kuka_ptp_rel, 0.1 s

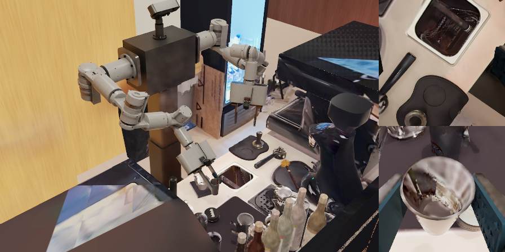R joints -9 88 -18 -88 25 78 104, 569 -177 146, 81 0 -58, 1 -100 0, 41. L joints 4 98 -34 -72 -69 107 -17, 474 107 287, 14 -20 -97, -82 -58 0, 78. Torso joints 340. Base. Camera 1412 -1075 1282, -61 55 -56, 67 74 0

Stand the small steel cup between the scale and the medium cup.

R: PTP_REL {A1 -0.19, A2 -0.05, A3 -1.01, A4 -0.83, A5 -1.15, A6 0.35, A7 1.46}
R: GRIP(0.0)
L: GRIP(77.6)
